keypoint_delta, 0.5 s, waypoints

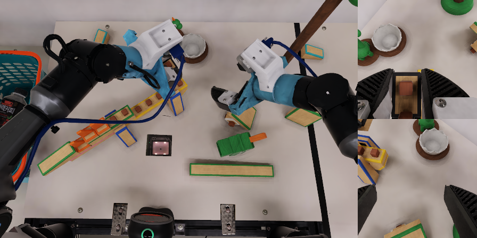R 122 551 261, -50 72 48, 69 1 72, 82. L -20 538 289, 48 79 39, 54 9 -84, 31. Camera 690, 0 96 28, 100 0 0

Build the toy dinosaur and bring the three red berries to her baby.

R500497501496498503504497508 L513505480486490537519494484
